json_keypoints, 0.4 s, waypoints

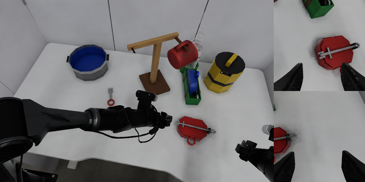R 202 -363 201, 60 -16 -78, -26 -96 -1, 59. L 295 -97 117, 42 -63 -65, -36 -77 52, 49. Camera 20 -46 716, 52 9 -85, 17 -98 0
{"right": {"points": [130.0, -344.1, 294.7, 212.4, -324.9, 200.9, 191.6, -401.2, 200.4]}, "left": {"points": [244.1, -21.0, 194.7, 282.3, -123.7, 134.9, 307.2, -70.7, 99.2]}}

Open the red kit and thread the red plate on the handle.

{"right": {"points": [129.9, -346.3, 298.9, 212.2, -329.2, 204.4, 189.5, -405.7, 204.6]}, "left": {"points": [160.9, -110.5, 156.2, 194.3, -180.3, 58.3, 217.5, -117.3, 45.2]}}
